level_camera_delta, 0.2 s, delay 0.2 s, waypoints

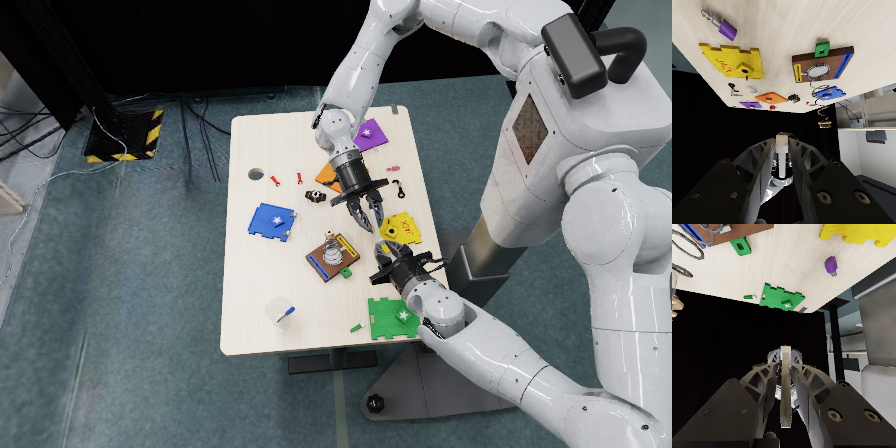R 86 867 501, 39 38 -84, 91 -1 42, 19. L 104 890 465, -38 39 84, -91 1 -42, 15. Camera 1071, 0 86 50, 100 0 0

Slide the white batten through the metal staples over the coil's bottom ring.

R489487526500500500499 L500500500500500500485
